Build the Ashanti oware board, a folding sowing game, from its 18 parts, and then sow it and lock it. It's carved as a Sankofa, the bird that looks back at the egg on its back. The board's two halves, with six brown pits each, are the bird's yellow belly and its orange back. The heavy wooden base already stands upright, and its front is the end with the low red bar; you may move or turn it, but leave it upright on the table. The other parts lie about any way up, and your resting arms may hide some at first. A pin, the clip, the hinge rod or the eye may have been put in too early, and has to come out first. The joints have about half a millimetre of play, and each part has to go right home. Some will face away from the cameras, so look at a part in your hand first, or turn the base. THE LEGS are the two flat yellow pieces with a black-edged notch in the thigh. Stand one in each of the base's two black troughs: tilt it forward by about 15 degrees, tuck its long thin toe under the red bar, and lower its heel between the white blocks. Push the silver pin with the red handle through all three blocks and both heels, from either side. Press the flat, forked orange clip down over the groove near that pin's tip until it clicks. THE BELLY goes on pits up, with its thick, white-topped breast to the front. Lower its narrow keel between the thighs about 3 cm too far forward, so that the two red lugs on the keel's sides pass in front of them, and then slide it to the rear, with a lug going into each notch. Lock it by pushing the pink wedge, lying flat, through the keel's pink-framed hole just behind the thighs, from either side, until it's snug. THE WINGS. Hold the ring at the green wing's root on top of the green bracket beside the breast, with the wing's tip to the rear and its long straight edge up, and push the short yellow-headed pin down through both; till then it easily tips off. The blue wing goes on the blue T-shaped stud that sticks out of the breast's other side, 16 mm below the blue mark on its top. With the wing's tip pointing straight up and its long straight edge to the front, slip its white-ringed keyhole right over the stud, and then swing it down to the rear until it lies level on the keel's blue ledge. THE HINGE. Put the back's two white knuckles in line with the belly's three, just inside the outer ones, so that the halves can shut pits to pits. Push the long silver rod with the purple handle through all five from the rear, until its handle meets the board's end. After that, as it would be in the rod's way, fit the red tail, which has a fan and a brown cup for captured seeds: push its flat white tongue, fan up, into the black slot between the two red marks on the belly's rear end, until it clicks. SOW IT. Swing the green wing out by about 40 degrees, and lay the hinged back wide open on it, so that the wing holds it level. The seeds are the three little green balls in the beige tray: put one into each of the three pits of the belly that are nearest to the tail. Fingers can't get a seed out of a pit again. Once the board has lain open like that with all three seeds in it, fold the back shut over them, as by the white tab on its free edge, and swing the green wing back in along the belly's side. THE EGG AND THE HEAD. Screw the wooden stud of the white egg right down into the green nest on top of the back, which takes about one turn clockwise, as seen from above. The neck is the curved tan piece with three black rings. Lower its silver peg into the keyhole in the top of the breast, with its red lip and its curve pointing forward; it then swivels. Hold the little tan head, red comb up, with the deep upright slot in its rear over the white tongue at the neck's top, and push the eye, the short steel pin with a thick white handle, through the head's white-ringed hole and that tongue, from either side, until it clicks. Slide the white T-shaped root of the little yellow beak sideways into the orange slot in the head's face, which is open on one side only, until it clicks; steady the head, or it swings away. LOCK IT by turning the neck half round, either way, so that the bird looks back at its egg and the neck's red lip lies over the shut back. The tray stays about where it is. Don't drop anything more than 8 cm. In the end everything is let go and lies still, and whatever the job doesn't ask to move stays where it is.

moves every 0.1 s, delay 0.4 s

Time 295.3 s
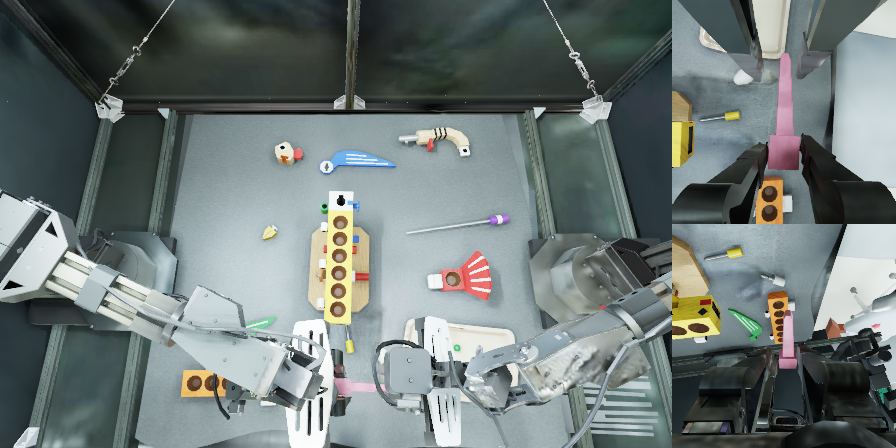C571 R517656243433574491497486401021 L503661241532594486501485401022

R504500497
R504499497
R503499498
R502500499
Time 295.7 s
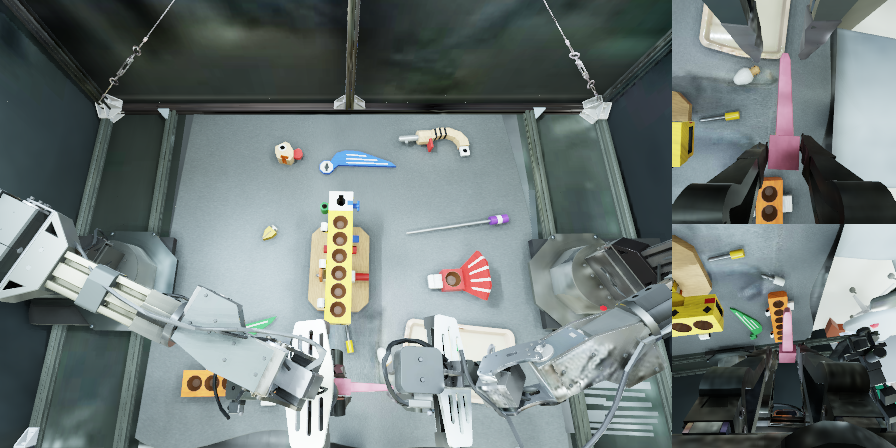C571 R518654243433574491498486401021 L503661241532594486501485401022

hold
hold
hold
hold
R502495503501501500500
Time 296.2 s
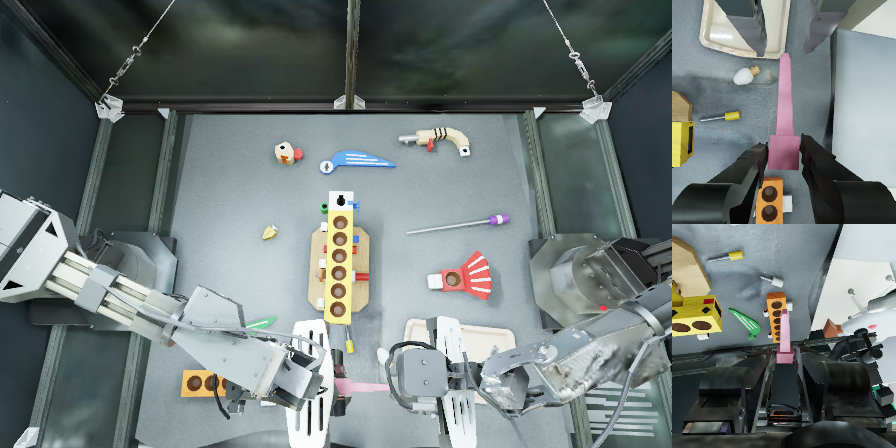C571 R519654242434574491499486401021 L503661241532594486501485401022

R505491506502501500500
R504493516506502501500
R503497524510503502500
R499506533513504502479
R497513539515505502479
R496512532511504501491
R495513532512504502500
